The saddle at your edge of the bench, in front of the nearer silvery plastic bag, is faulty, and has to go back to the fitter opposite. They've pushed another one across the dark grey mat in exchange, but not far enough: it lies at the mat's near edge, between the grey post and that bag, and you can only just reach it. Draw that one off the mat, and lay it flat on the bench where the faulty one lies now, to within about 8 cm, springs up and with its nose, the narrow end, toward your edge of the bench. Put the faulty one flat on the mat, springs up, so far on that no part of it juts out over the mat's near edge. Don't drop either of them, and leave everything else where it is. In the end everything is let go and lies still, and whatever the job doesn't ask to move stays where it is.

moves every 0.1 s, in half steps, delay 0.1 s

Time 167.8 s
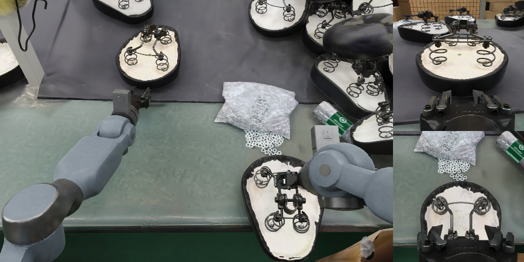C556 R561694345501593538600499498078e611577260 L459725451510543590599499489041e432653304

R509490456 L489488508
R509492460 L493488507
R506496464 L493488507
R507502466 L493488505
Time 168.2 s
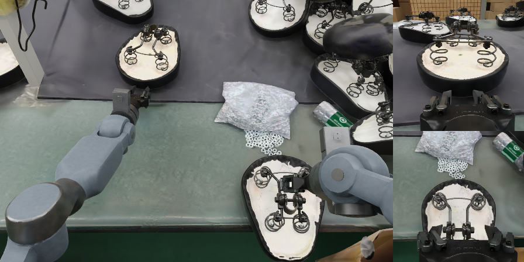C556 R563690341501593537600499498078e613575255 L458725451510543590599499489041e433653304

R503506471 L495488505
R504508473 L495490505
R504508473 L495490507
R504508473 L495490507
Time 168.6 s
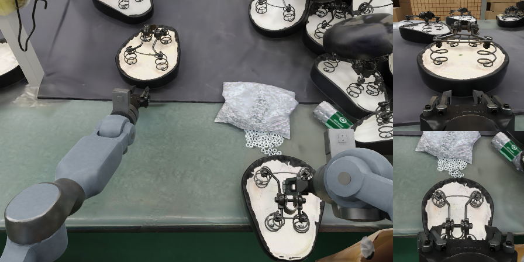C556 R564687338501593538600499498078e615575251 L458725451510543590599499489041e432653304

R504508473 L493490505
R504508473 L495490505
R502510477e497488494 L495490505
R501514480e494490499 L495490505
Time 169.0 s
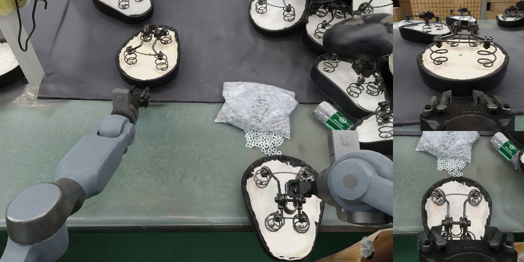C556 R564686337501593537600499498078e615574249 L458725452510543590599499489040e433653304

R501514484 L495490505
R501516484 L495490505
R499516484 L495490505
R499516484 L495490505
R499516484 L497490505
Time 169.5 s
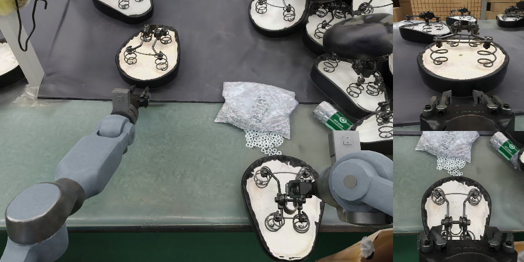C556 R565686336501593537600499498078e615573249 L458725452510543590599499490040e433653304

R499514484 L499492504
R501514484 L501494504
R500512488 L500494502
R500512488 L502494502
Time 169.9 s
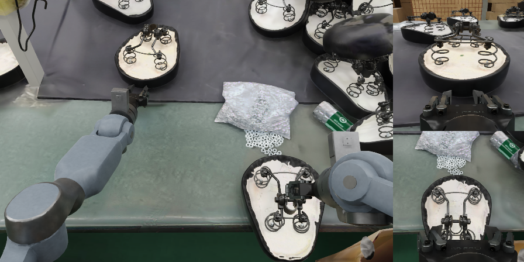C556 R565686336501593537600499498078e615573249 L457725452509543590600499490040e432653304

R500510490 L504494501
R500510490 L505496503
R500510490 L505496503
R500510490 L502496502
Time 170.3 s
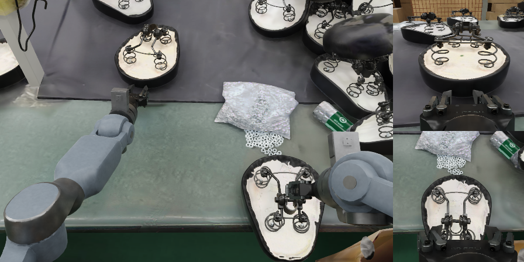C556 R564686336501593537600499498078e615573249 L457725452509543590600499490040e432653304

R500510490 L502494502
R500510490 L504494501
R501506494 L504496501
R499504496 L504496501
